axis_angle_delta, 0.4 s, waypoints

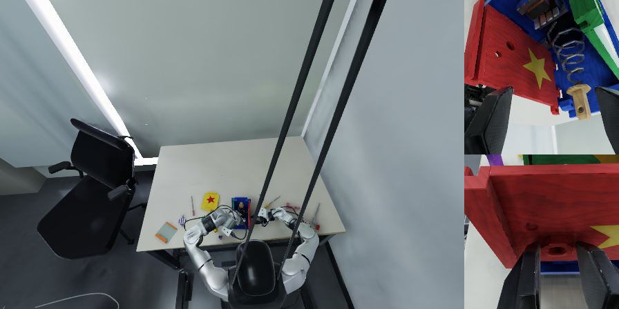R 305 -51 58, 9 86 -49, 99 -11 -1, 22. L 304 24 137, 44 -32 -84, 69 72 9, 58. Camera -77 75 1094, 65 -4 -76, -9 -100 -2

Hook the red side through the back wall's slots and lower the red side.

right position: 0.7 0.0 0.0; rotation: -0.85 -0.32 0.41 0.5; gripper: 0.8
left position: 0.1 0.0 0.0; rotation: 0.28 0.38 0.88 0.6; gripper: 5.8
